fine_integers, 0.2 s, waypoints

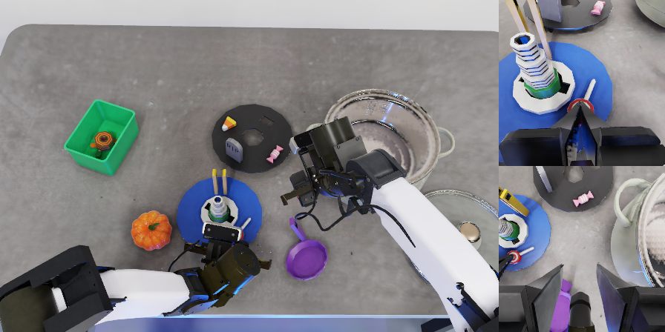R 336 -145 158, 39 18 -90, 41 -91 0, 36. L 282 -1 25, 77 -19 -61, -24 -97 1, 0. Camera -39 -15 904, 48 -2 -88, -1 -100 1
33557,-14463,15759,-29104,-6325,-6600,3625,28233,-123,2459,27050,-3211,13232,0

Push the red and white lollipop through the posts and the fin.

33535,-14469,15743,-29118,-6321,-6597,3636,28181,-95,2431,27129,-3219,13232,4000
